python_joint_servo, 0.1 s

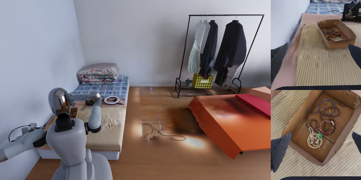R joints 44 80 -81 66 131 -41 26, 696 93 204, 48 29 -83, 52 -85 0, 91. L joints -25 28 83 -134 -72 -8 -5, 424 342 248, 93 -23 -28, -24 -97 -2, 92. Camera -924 -256 1275, 82 -29 -49, -33 -94 0
right.servo_j([0.775, 1.396, -1.411, 1.145, 2.278, -0.707, 0.458])
right.gripper.move(0.091)
left.servo_j([-0.437, 0.492, 1.447, -2.338, -1.264, -0.138, -0.086])
left.gripper.move(0.092)

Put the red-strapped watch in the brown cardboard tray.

finish()
